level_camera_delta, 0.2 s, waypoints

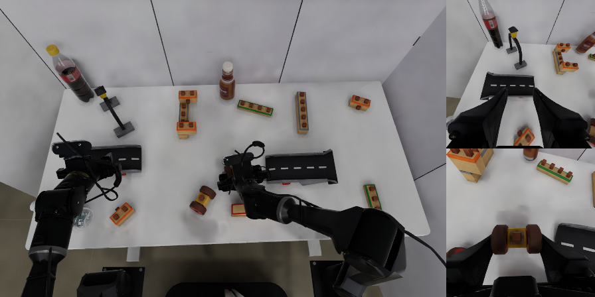R 45 805 303, -14 77 62, 97 -3 25, 76. L -325 669 290, -8 69 72, 99 0 11, 47. Camera 852, 0 90 43, 100 0 0

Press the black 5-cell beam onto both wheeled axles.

R493494489504492505490 L500500500500500500501
